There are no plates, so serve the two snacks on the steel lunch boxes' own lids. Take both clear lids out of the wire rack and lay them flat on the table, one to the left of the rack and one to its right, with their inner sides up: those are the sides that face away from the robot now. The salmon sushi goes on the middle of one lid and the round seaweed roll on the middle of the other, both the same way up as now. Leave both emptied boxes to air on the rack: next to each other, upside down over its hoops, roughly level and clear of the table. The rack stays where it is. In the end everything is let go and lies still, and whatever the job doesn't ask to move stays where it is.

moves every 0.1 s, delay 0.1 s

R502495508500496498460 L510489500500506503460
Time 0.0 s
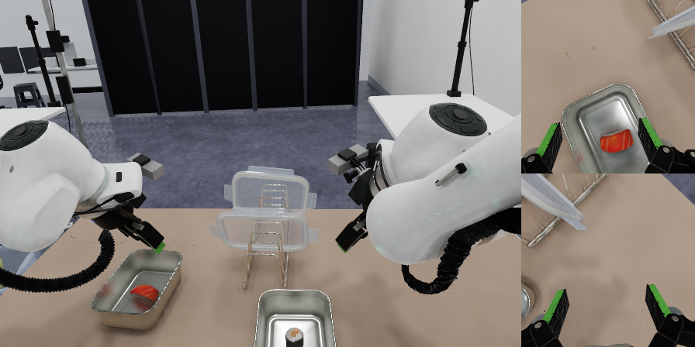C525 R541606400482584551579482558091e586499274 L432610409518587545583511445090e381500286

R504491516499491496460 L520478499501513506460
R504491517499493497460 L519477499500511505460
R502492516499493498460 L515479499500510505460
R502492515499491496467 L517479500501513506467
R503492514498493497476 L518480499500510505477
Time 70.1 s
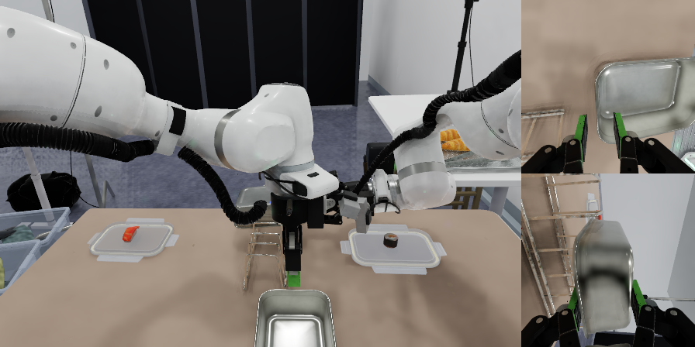C525 R515609445401512512488401502056e594531341 L507616383499599483492483402035e416516322

R499508501
R499507501
R499508501
R500508501
R500507501
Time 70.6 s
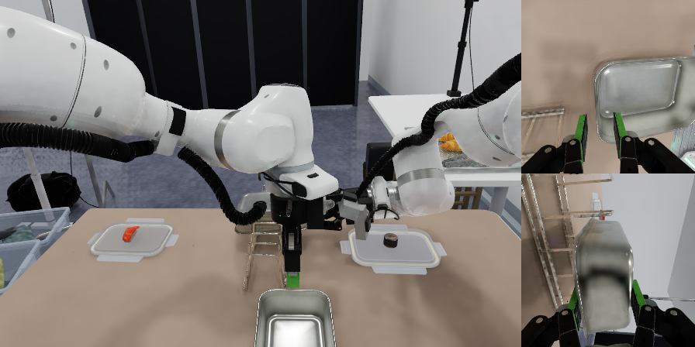C525 R515614446401512512488401502056e594533343 L507616383499599483492483402035e416516322

R500504500
R499501501
hold
hold
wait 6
R500500500500500500534 L500506499
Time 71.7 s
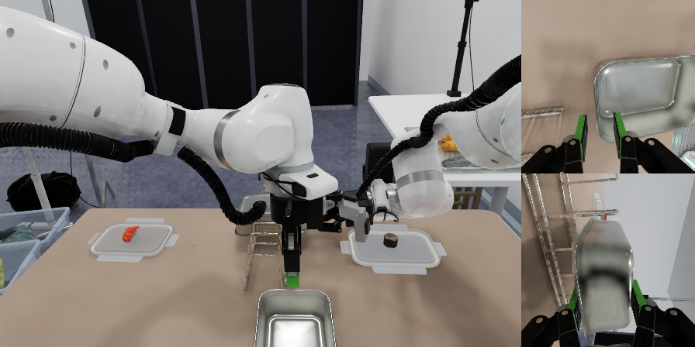C525 R515615446401512512488401501056e594534343 L507616382499599483492483402035e416516322

R500500500500500500534 L500513498
R500501500500500500534 L502517498
R500502499500500500527 L503516499500499500500
R502502499500500500518 L502514500
R503501499500500500509 L502515499
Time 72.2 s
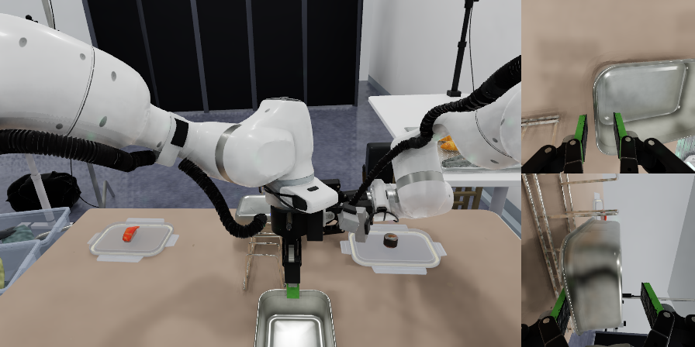C525 R515615446401512512488401501081e594534344 L507622381499598482492482402035e417517323

R512499498 L502516499
R520499497 L503516499
R529493494 L502509500
R531487492 L502503500
R520489493
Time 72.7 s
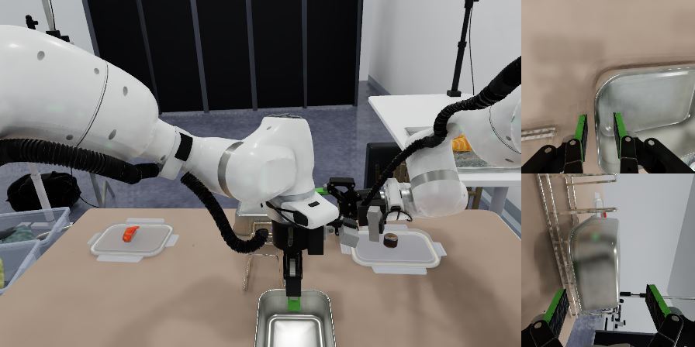C525 R523615445401512512488401501091e597533342 L507629381499598482492482402035e418518324

R515485491
R513480487500500501500
R516478487
R513476484500501503500
R506478481500500504500
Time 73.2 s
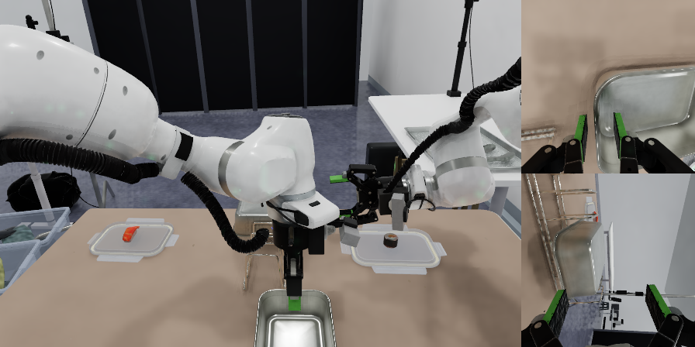C525 R533604440401510512490401501091e600525335 L507628381499598483492483402035e418518324

R505476481500500504500
R505484489
R502489491500501503500
R500490490500501503500
R503488488501501503500
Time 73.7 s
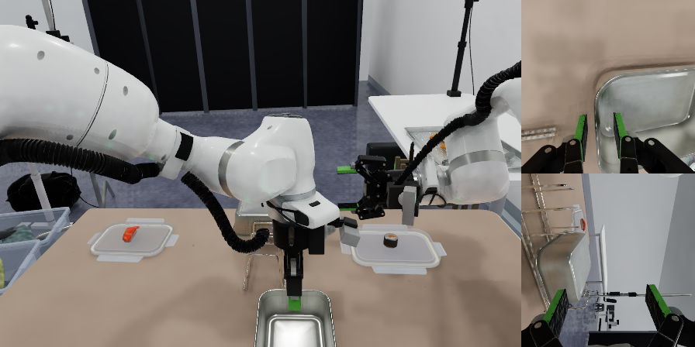C525 R535595434401505512495400501091e600520329 L507628381499598483492483402035e418518324

R503488490
R501492493500500502500
R500495494
R501494495
R501494495500501501500
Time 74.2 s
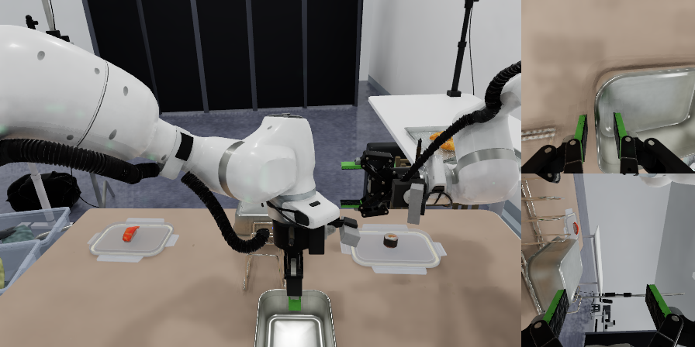C525 R536590429401502512498400501091e600517325 L507628381499598483492483402035e418518324

R501493495500501502500
R501496495
R501498497
R500499499
hold
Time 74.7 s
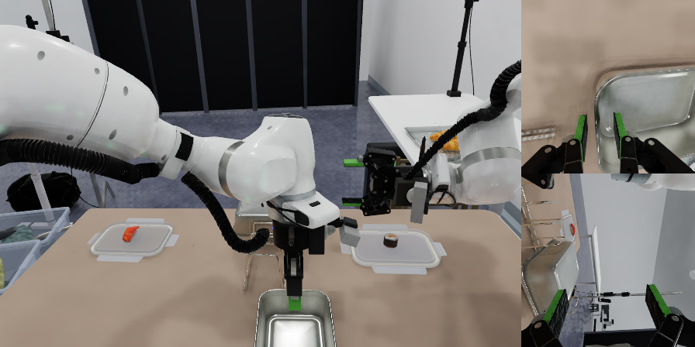C525 R536588427401500512500400501091e600515323 L507628381499598483492483402035e418518324

hold
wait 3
R500500499518500498500 L500500500500500500465
R500500499536500497500 L500500500500500500465
R500501499541499496500 L500499500500500500468
R500501500540499496500 L500499500500500500478
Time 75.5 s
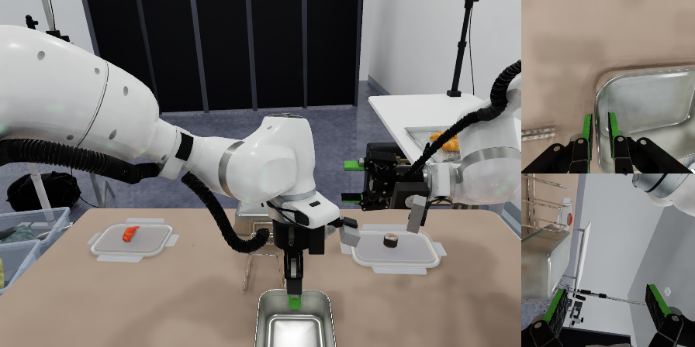C525 R536588427401500513496406466091e600515323 L508628381499598483492483402017e418518324

R500501500540499496500 L499499500500500500487
R500502500540500496500 L499499500500500500493
R501502500534500497500 L499484500500499500493
R500501500528500497500 L499469500500499500493
R500501500527500497500 L499458500
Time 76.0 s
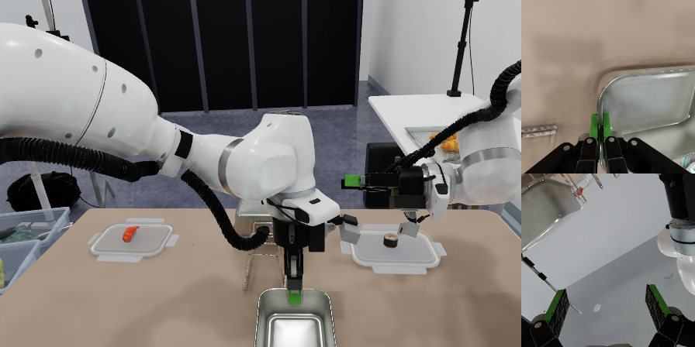C525 R536588427401500513489452413091e600515323 L508625381499599483493483402006e418518323

R500501500515500498500 L498476499
R500501500519499498500 L498481501499496500493
R500500500532499497500 L497475502499492500493
R500501499524499498500 L496472503500494500493
R500502499526500498500 L493477502499490500493
